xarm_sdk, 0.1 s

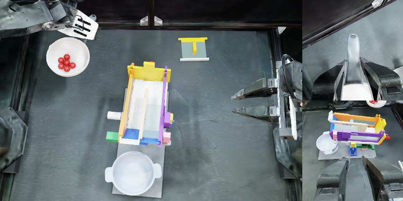R 29 -192 306, 8 87 -48, 100 -8 1, 20. L 295 185 180, 47 -17 -87, -40 -91 -4, 22. Camera -173 -23 868, 35 2 -94, 2 -100 -1
right.set_servo_cartesian([29.4, -191.5, 305.9, 179.2, -61.1, 86.0])
right.set_gripper_position(291)
left.set_servo_cartesian([294.7, 185.1, 179.9, -177.4, -29.8, -25.0])
left.set_gripper_position(315)

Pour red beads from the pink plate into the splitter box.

right.set_servo_cartesian([29.3, -191.5, 306.0, 179.3, -61.0, 86.0])
right.set_gripper_position(301)
left.set_servo_cartesian([267.0, 140.2, 219.3, -176.9, -30.7, -32.4])
left.set_gripper_position(0)
